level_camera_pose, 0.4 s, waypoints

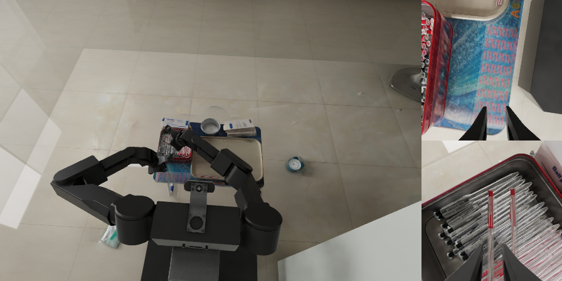R -188 1176 704, -49 82 31, 54 1 84, 19. L -221 1150 533, 42 91 4, 10 0 -100, 18. Camera 1248, 1 85 52, 100 -1 0
R453794426451582531554501584019 L445787383542591504510500400018

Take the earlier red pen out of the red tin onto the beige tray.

R450800426451582530554500584020 L445787383542591504510500401018
